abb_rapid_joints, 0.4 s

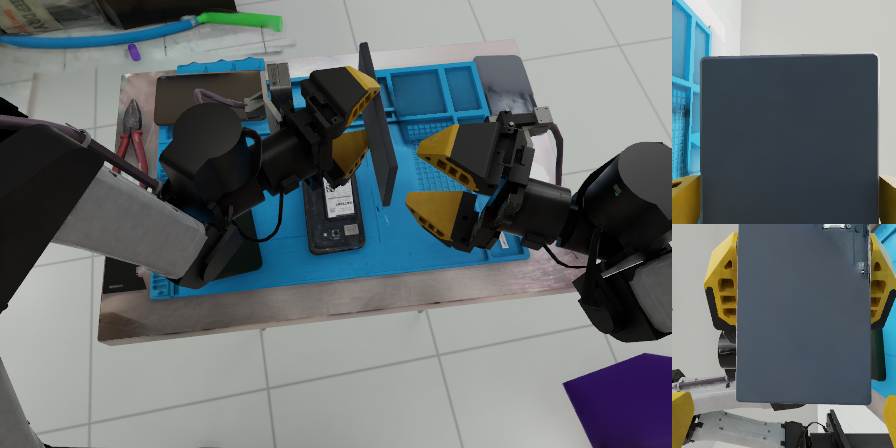R joints 23 109 26 81 -49 89, 297 -46 140, 31 95 -1, -2 -1 -100, 93. L joints -30 118 40 76 25 -90, 381 13 128, 58 -81 -3, 3 -2 100, 80. Camera 66 31 556, 40 2 -92, 3 -100 -1
T_ROB_R: MoveAbsJ [23.0,108.8,25.7,81.1,-49.0,89.1], vmax, fine, tool0;
T_ROB_R: g_MoveTo 93.0;
T_ROB_L: MoveAbsJ [-29.9,118.3,40.0,76.1,24.8,-90.2], vmax, fine, tool0;
T_ROB_L: g_MoveTo 80.4;

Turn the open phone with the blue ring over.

T_ROB_R: MoveAbsJ [23.3,110.5,26.8,82.2,-48.2,89.7], vmax, fine, tool0;
T_ROB_R: g_MoveTo 94.0;
T_ROB_L: MoveAbsJ [-29.9,117.1,39.1,76.9,26.4,-90.8], vmax, fine, tool0;
T_ROB_L: g_MoveTo 39.6;
